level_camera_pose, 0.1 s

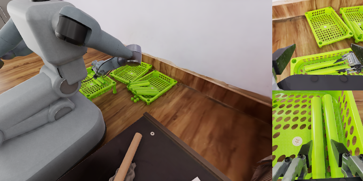R -385 745 1041, -40 75 53, 71 -11 70, 37. L -449 486 1097, 68 57 46, 56 1 -83, 101. Camera 866, 0 66 75, 100 0 0
R404686510460575553571489570037 L388621524568557546556501417101

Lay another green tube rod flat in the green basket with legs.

R405674509459574553571489569042
